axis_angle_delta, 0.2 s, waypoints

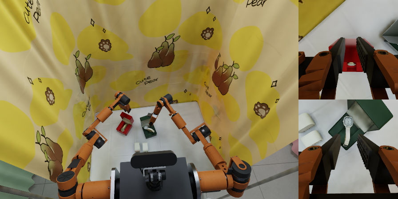R 526 -24 187, 10 18 -98, 88 -48 0, 28. L 654 169 186, 18 -7 -98, -54 -84 -4, 20. Camera -137 13 1481, 57 -2 -82, -8 -100 -3

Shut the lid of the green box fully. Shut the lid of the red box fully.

right position: -0.1 -0.1 -0.5; rotation: 0.64 0.42 -0.65 0.6; gripper: 3.0
left position: 0.9 -0.8 -0.2; rotation: 0.94 0.35 -0.03 2.7; gripper: 1.9
